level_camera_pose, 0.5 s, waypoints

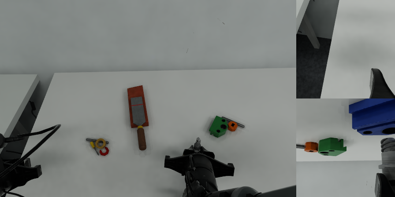R 96 503 274, 13 58 80, -99 0 16, 16. L -311 458 228, -11 71 70, 99 0 15, 26. Camera 580, -4 74 67, 100 5 0
R524626319513558580401500516016 L422615307489571570599500515026

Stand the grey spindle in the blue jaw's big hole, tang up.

R523627319513557581401499516000 L422615307490571570599500515026
